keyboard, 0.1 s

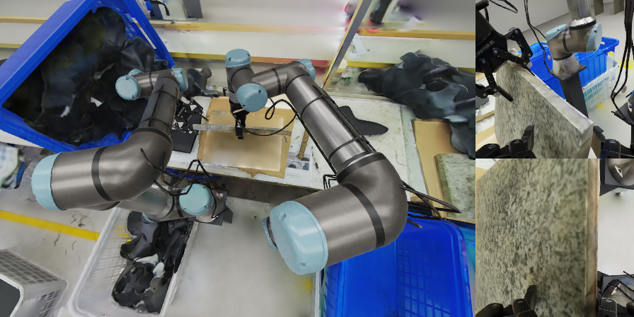R -41 750 397, -2 96 -26, -11 -26 -96, 62. L -207 743 421, 75 51 -43, -61 28 -74, 67. Camera 981, -7 94 35, 100 8 0

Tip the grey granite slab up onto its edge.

R> d1 r3 w6 k2 x36 L> r4 w6 k1 q1 j1 x1
